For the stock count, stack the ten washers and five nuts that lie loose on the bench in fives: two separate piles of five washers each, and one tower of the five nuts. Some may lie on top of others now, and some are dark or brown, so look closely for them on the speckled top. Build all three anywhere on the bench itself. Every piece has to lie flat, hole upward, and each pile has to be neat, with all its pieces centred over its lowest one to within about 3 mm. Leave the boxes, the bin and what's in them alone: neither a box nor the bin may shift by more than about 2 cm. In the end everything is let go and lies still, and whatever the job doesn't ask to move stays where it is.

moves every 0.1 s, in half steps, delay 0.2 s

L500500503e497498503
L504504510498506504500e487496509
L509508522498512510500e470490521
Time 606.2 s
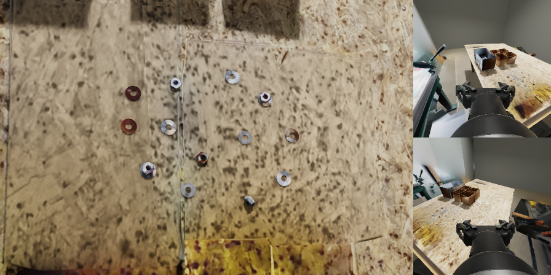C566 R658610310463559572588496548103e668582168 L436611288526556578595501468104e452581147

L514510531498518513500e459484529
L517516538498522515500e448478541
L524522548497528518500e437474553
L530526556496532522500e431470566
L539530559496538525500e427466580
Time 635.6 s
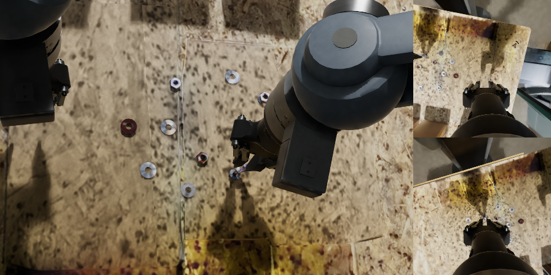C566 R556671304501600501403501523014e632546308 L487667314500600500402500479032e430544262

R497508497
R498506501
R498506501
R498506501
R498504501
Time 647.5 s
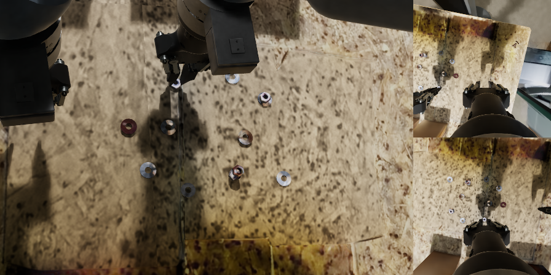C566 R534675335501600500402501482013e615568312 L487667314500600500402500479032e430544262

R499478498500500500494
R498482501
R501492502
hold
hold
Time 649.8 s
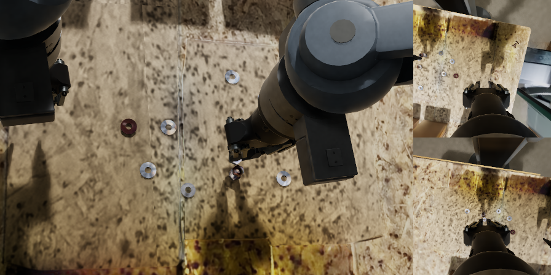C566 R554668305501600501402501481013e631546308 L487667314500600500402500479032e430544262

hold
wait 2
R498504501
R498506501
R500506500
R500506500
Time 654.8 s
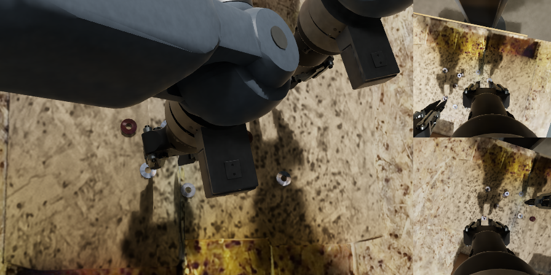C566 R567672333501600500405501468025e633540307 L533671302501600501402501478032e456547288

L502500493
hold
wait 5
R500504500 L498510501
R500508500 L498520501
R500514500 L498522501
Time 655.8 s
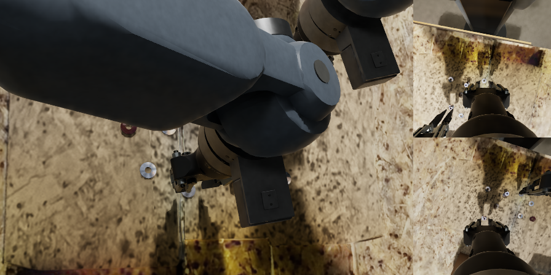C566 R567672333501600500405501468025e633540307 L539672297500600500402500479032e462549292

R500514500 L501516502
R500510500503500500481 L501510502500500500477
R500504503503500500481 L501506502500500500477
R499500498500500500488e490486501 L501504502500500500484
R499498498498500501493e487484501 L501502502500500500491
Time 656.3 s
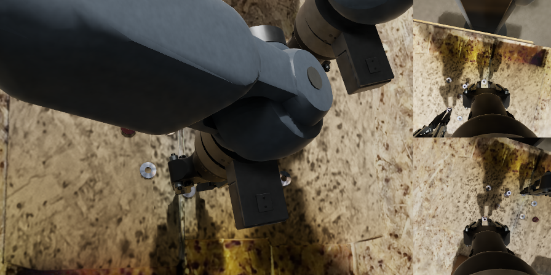C566 R567675333501600501405501468017e632542307 L539675297500600499402500479022e462551293

R500490500500502500493 L501488502500500500491
R503484500500502500493 L500476500500500500491
R501486502 L500480503
R500492500 L500492500
R499496498
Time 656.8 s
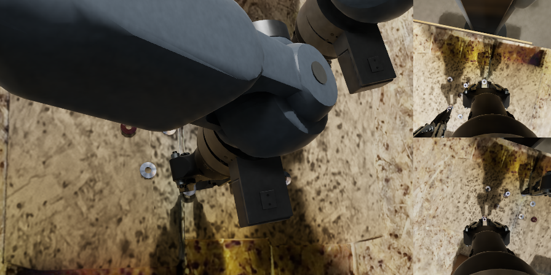C566 R567673333500600500405501468014e631539307 L539673297500600499402500479019e462550292

R498496501
R500496503
R500496503
hold
hold
hold
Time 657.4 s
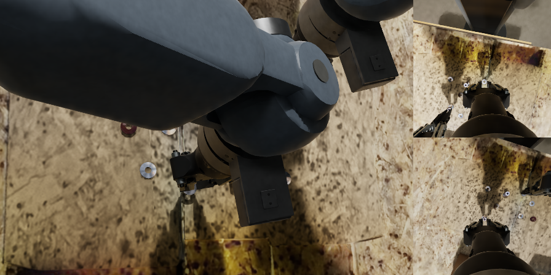C566 R567673333500600501405500468014e631539307 L539672297500600499402500479019e461549292

hold
L492502515e489502494
L467502548500500497490e469504482
L434502585e445506468
L407502600e439508461
L402502592e446508463
L427502559e465506475
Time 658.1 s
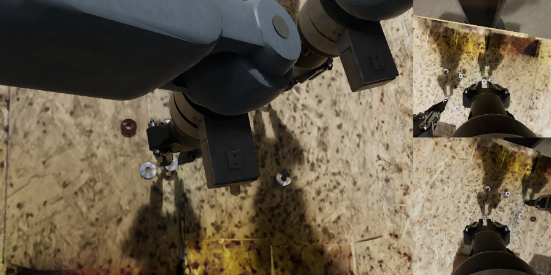C566 R567673333500600500405501468014e631539307 L530672307502600499402501481019e455550288

L467502526e486504491
L495502507
hold
hold
hold
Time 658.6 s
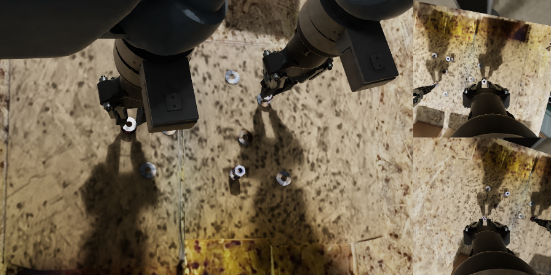C566 R567673333500600500405500468014e631539307 L518672317501600499402501479019e447550283

R490496482e500502500
R463488440e504510502
R439472388e510518502
R437460353e514524501
R458456358e516522500
R479466401e513514499
R494486454e507508499
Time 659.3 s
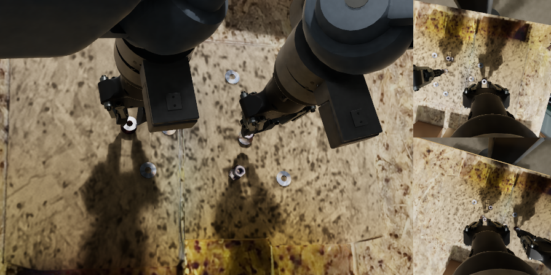C566 R557666313501600501405501469014e632541307 L518672317501600499402501479019e447550283

R501498489
hold
hold
hold
hold
hold
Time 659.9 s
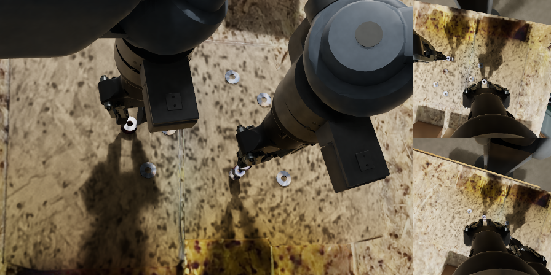C566 R555663304500600500405500468014e634543307 L518672317501600499402501479019e447550283

hold
R500514500
R500530500
R502524499 L500502500
R500512497 L500504500
R496504501
R497504500 L499504498
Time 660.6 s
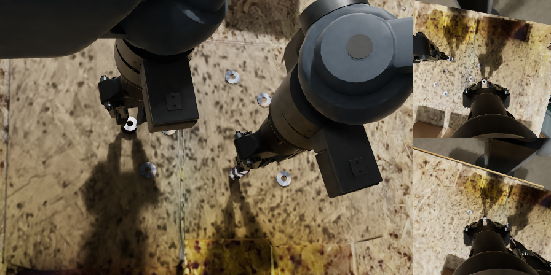C566 R556667303501600501405501468014e633545307 L519673317501600499402501479019e447551283

R498504501
R498504501
L498502501
hold
R499502498500500500514 L500502500500500503514
R499504498500500500513 L500502500500500503514
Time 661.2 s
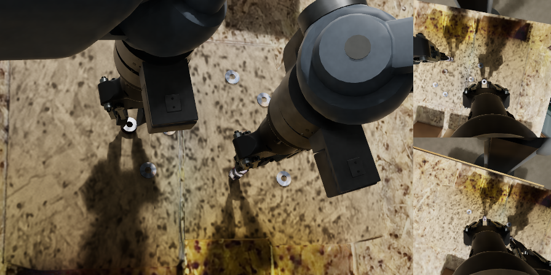C566 R555667304500600501405501468014e633546308 L518673317501600499402501479019e448551283

R500502500500500500510 L500500500500500500511
hold
R500488500 L500492500
R500478500 L502486499
R513482502 L510488499
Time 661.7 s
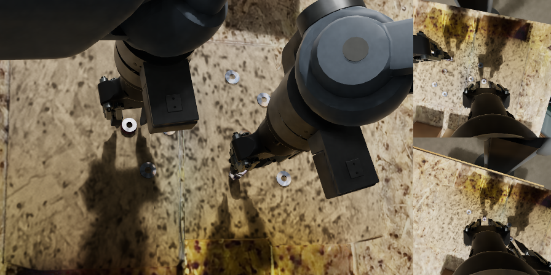C566 R555668303500600500405500468025e633546307 L518673318501600500402501479031e448551284

R525492502 L520494501
R544500499 L532498503
R554500498 L539500505
R537500497 L527500503
R526510496 L518500503
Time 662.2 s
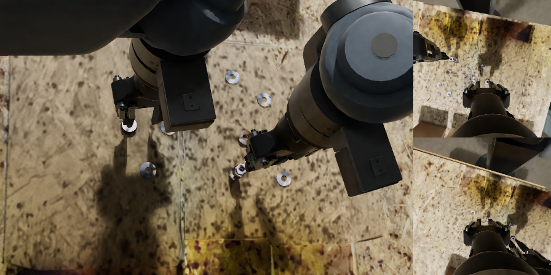C566 R561666304500600501405501468025e638544305 L523672318501600499402501479031e450550285

R526518496 L518500503
R531522496 L521500503
R524516494 L515500502
R519512494 L513500502
R514510495 L513498502
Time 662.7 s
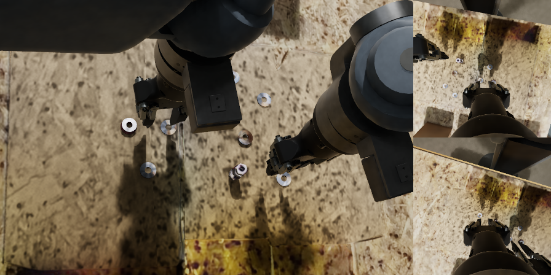C566 R569669304500600501405501468025e645545303 L528672318501600500402501480031e455551288

R512510495 L510500502
R510508496 L507500502
R510506496 L506500500
R510506496 L507498502
R509506495 L507500502
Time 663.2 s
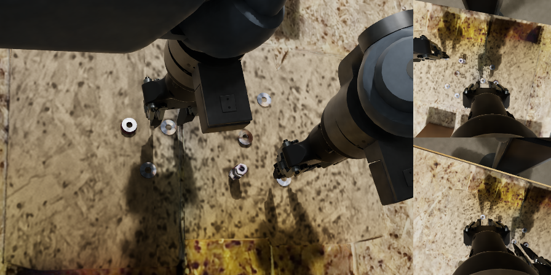C566 R572671304500600501405501468025e647546301 L531672318501600500402501480031e456552290

R507506496 L506500500
R505504496
R503502497
hold
hold
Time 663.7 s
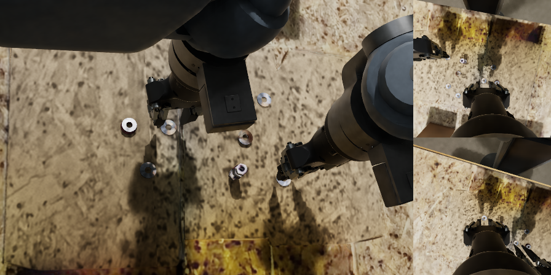C566 R573672304500600501405501468025e648547301 L532672318501600500402501479031e457552290

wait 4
R500510497500500500507 L500508500
R500518497500500500507 L500518500
R500518500499500498505 L500520503
R498514504 L498516501
R498508504500500500478 L500508503500500500478
R500504503500500500477 L500504503500500500478
R503504503502500499484 L498504501500500500484
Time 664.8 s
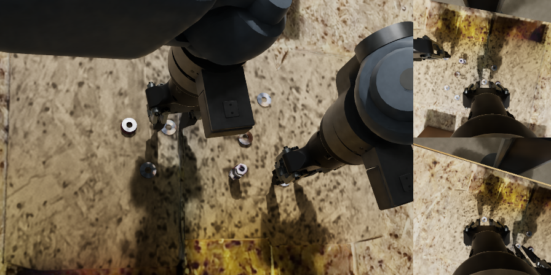C566 R573675303500600500405500468029e648548302 L532675318501600499402501479028e458554291

R504502502502500499490 L498502501500500500490
R504492502502500499490 L498492501500500500490
R504482502502502499490 L500482500500500500490
R494482511 L490480501
R480488523 L482482500
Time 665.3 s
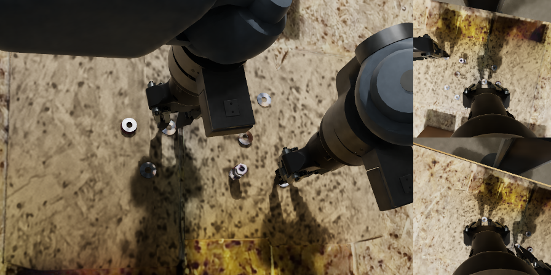C566 R573675303500600500405500468021e647548302 L532675318501600499402500479021e458553290

R468494539 L466490498
R463496546 L462494496
R472498535 L473496497
R478498527 L482496497
R480498526 L480496499
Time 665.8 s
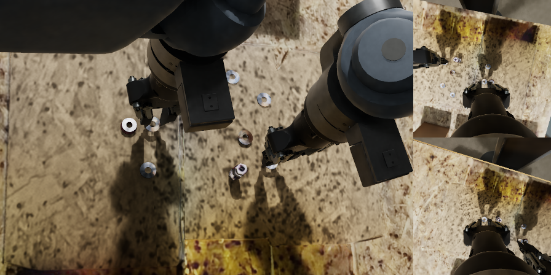C566 R567673309500600501405500468021e643547304 L526672318500600499402500479021e453551287

R478498527 L480498499
R483500520 L486498499
R486500518 L489496499
R489498515 L490496501
R489498512 L491496502
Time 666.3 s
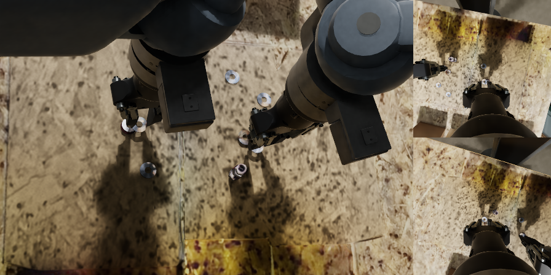C566 R563673314500600501405500468021e638548306 L521672317500600499402500479021e450551285

R491498508 L492498499
R492498509 L493498501
R492498509 L494496500
R492500509 L493496501
R495500507 L494496500
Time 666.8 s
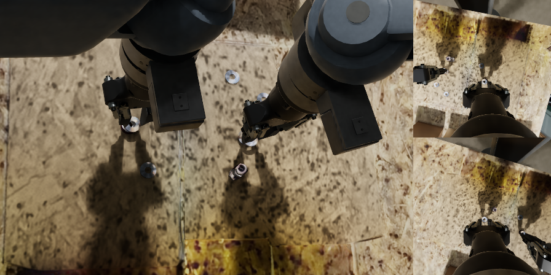C566 R560673316500600501405500468021e636548307 L519672317501600499402500479021e448550284

R498498504
hold
hold
hold
hold
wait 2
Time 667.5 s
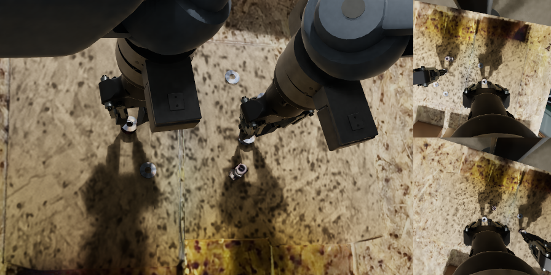C566 R560673317500600501405501468021e635548307 L518672317501600499402500479021e448550283

hold
L501500502
L501502502
R498502501
L500504500
R500504500 L500504500
R500504500 L500504500
R500504500 L500504500
R500504500 L500504500
R500504497 L500504500
R499504498
R499504498498500501514 L500502500500500500514
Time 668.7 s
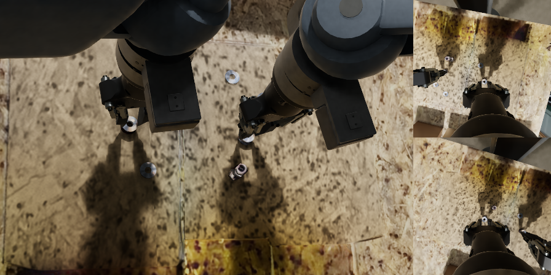C566 R560673317501600501405501468021e635549307 L519672317501600499402501480021e448550283

R500504500500500500513 L498502501500500500512
R503502500500500500509 L500502500500500500509
R502500499
R502492499 L500492500
R502486499 L500486500
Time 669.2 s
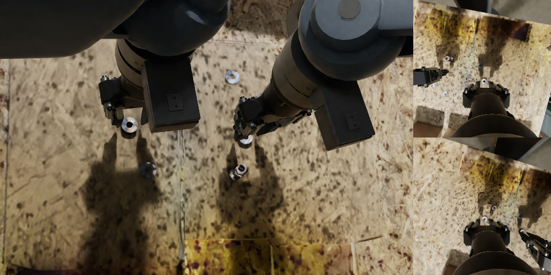C566 R559674317500600501405501468032e635549307 L518673317501600499402500479031e448550283

R506488513 L505488490
R511494525 L510494478
R520498544 L515500463
R522498550 L518500457
R519498539 L513500467
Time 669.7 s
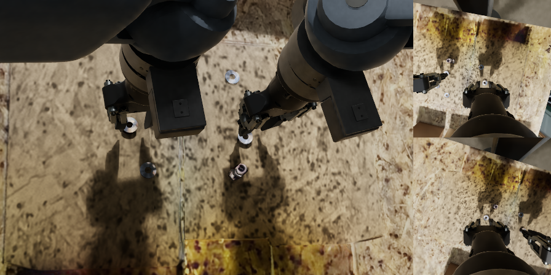C566 R561672320500600500405500467032e636548307 L520671315501600500402501479031e448550283

R514498531 L510502472
R514498528 L510502475
R516500531 L512502474
R513500526 L508500479
R510498520e494486500 L505500482
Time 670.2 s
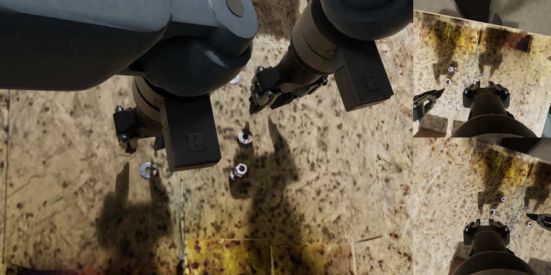C566 R565672328500600500405501468032e638548306 L523672308501600500402501479031e448550283

R508498515e493484501 L505500485
R506498513 L505500488
R504498510 L504500489
R504500510 L504500489
R504500510 L504500489
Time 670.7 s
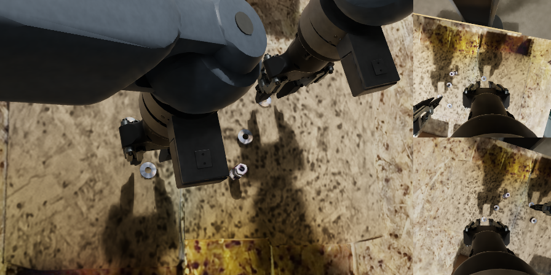C566 R567672332500600500405501468032e638546306 L525672305501600500402501479031e449550284

R505500509e491488502 L502500490
R502500506e491488502 L500500494
R501496504
hold
hold
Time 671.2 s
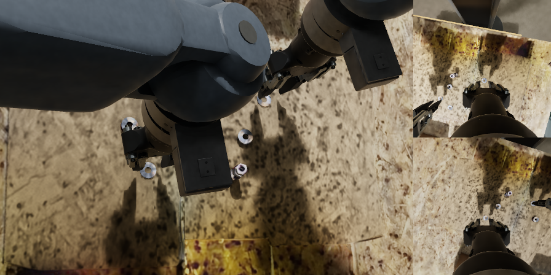C566 R568673334501600501405501468032e637545306 L526672303501600500402501479031e449551284

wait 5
R496506495
R492512491
R492514491 L500510500
R498514494 L500520500
R500514500 L500520500
R501516502e486496505 L500516503
R500510503500500500478e484492503 L500510503500498500478
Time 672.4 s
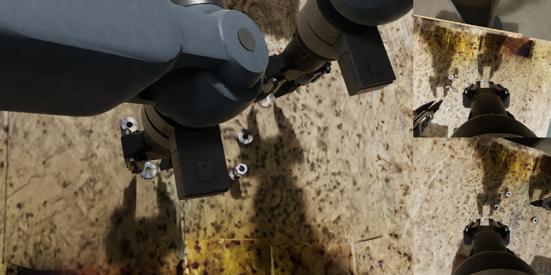C566 R567674333500600500405500468032e636545307 L525674302501600499402500480031e449552284

R500500500500500500478 L500500500500500500478
R500500500500500500484 L500500500500500500484
R500498500500500500490 L500486500500500500490
R500500500500500500490 L500486500500500500490
R500500500500500500490 L500492503500500500490
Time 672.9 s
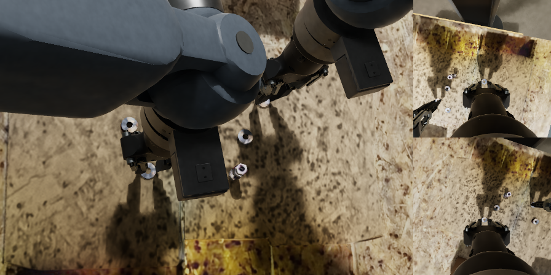C566 R567675332500600500405500468021e634544307 L525675302500600499402500479021e449553285

hold
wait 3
R501488502 L498490501
R501478502502500499490 L498480501
R501482504 L501484502
R498494501 L502494499
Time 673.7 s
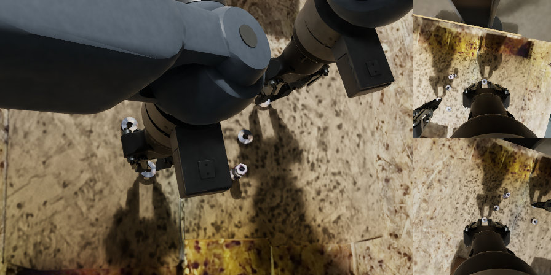C566 R567674332500600499405500467021e634544307 L525672303500600499402500479021e449551284

hold
hold
hold
hold
hold
hold
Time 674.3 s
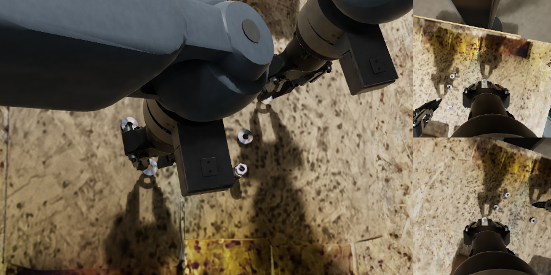C566 R567673332500600500405500467021e634543307 L525671303500600499402500479021e449550284

L488500532e495498497
L462498590e491494492
L449494612e491492492
L469494570504494499490e495494494
L492498521
hold
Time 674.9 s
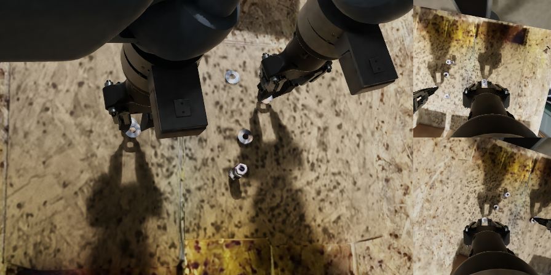C566 R567672332500600500405500468021e634543307 L519670316500600499402500480021e448550283

hold
hold
R484498469e501506502
R456494411e501520504
R451492386e501524504
R473496427e501514502
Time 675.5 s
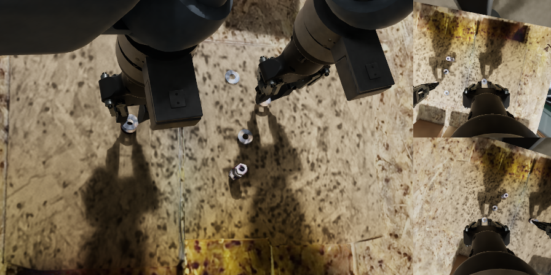C566 R564672329501600502405501469021e634543307 L518670317501600500402501479021e447549283

R494498481
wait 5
R501504502 L500504500
R501508502 L500508500
R501510502 L502510499
R500508500 L502508499
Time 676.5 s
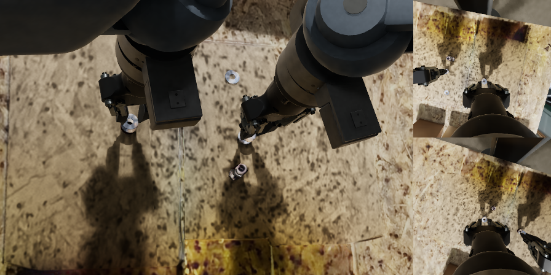C566 R560672317500600500405500468021e634546307 L518671317501600500402501479021e447549283

R499506498 L500504500
R499504498 L500504500
R499504498 L500504500
R499504498 L500504500
R499504498 L500504500
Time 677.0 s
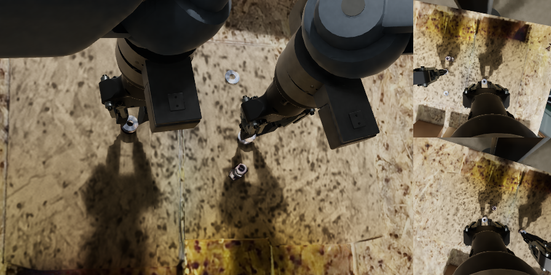C566 R560673317501600500405501468021e634547307 L518672317501600500402501479021e448550283

hold
R500502500500500500514 L500504500500500500514
R500502500500500500513 L500502500500500500513
R500502500500500500509 L500502500500500500509
L500500500
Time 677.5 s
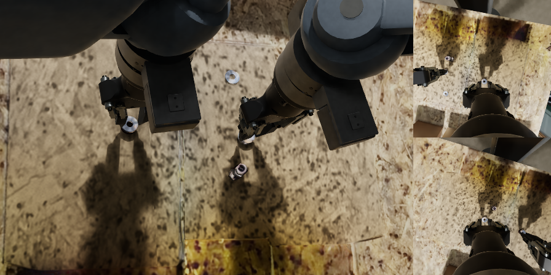C566 R560673317500600500405501468026e634547307 L518672317501600500402501479026e448550283

R500494500 L500478500
R500490500 L500460500
R500486500 L501456502
R500490500 L500474500
R500490500 L500480500
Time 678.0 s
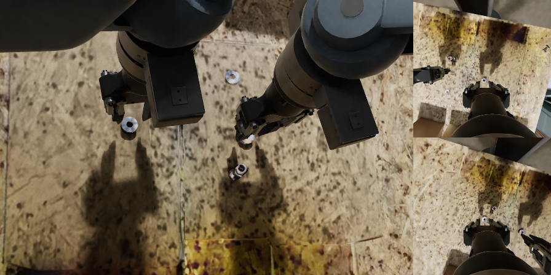C566 R560673317500600500405500468032e634547307 L518668317501600500402501478032e447548282

R503492500 L500478497
R503490500 L502476499
R503492500 L500480500
R502492499 L500484500
R502494499 L500486500
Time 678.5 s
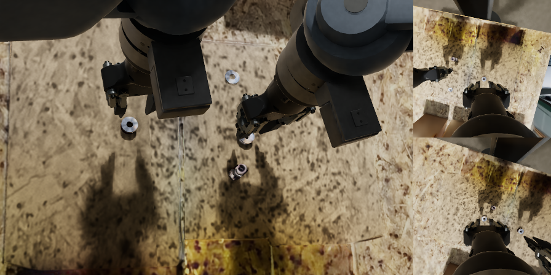C566 R559671317500600500405500468032e634546307 L518663317501600500402501479032e446545281

R502494499 L500488497
R503494500 L499488498
R503492500 L500486500
R503494500 L500488500
R502494499 L502494499
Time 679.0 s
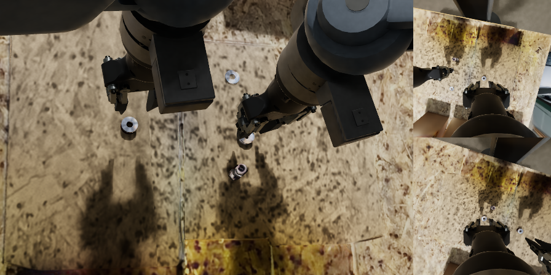C566 R559670317500600500405500468032e635545307 L518660318501600500402501479032e446544280

R502496499
R502496499
hold
hold
hold
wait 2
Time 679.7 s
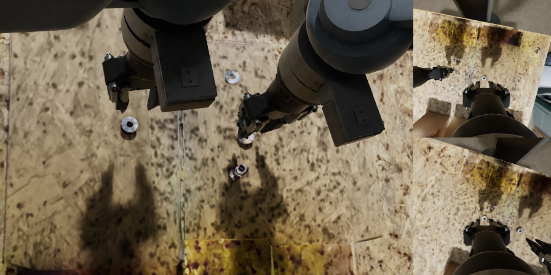C566 R560670317500600500405500468032e634544307 L519659317501600500402501479032e446543280

hold
R498504513e490496504
R490514546e463486509
R483520587e434478516
R483516617e420472515
R485504620e421474511
R490496589e446484505
R497496545e477494501
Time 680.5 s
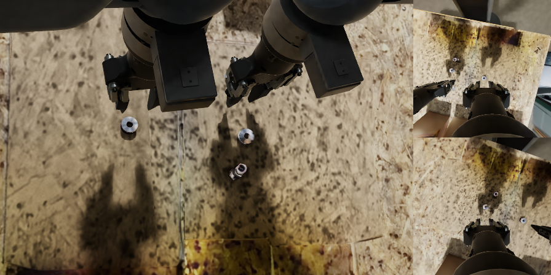C566 R556673332500600499406500467032e624541309 L519659317501600500402501479032e446543280

R498502513
hold
hold
hold
hold
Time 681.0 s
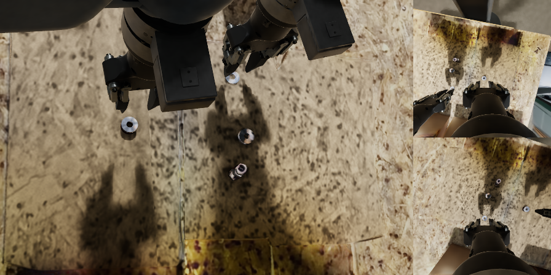C566 R555672341501600501405501468032e618539310 L519659317501600500402501479032e446543280

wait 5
R500510500
R500518500
R501520502
R500514503e511524504
R500508503502500499478e515522502
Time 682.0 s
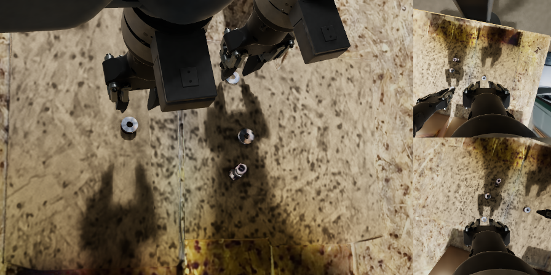C566 R555675340500600500405500468032e617540310 L519659317501600500402501479032e446543280

R503506500500500500478
R507504502502500499484
R510502502502502499490
R510482502502500499490
R510460502500500497490
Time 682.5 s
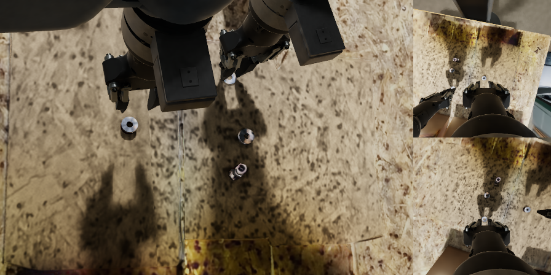C566 R554676340500600500405500467021e619543310 L519659317501600500402501479032e446543280

R504466505
R500486506e513502499
Re513510499
hold
hold
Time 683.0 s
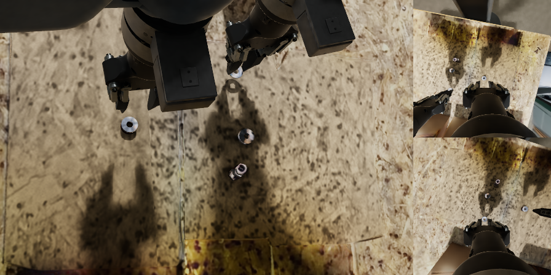C566 R555671341501600500405501468021e620541310 L519659317501600500402501479032e446543280

hold
hold
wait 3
R502502485e511504498
R509504450e536514495
R514506407e559526491
